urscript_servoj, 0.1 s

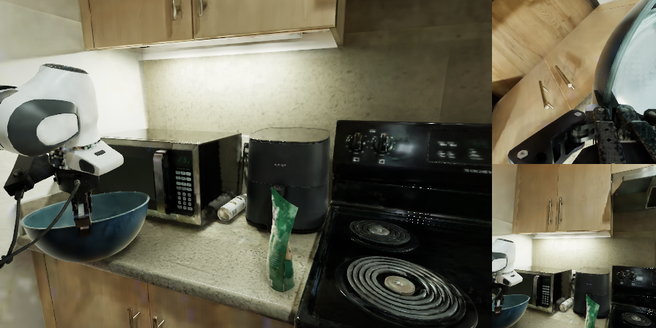R joints 18 -9 16 -158 28 162 48, 371 234 127, 14 21 -97, 61 75 25, 6. Camera -19 -323 406, 89 39 -22, 40 -92 0
servoj([0.3093, -0.1612, 0.2759, -2.7659, 0.4806, 2.8208, 0.8444])
rq_move(239)

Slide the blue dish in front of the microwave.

servoj([0.3042, -0.0171, 0.3209, -2.6352, 0.3843, 2.9042, 0.9776])
rq_move(255)
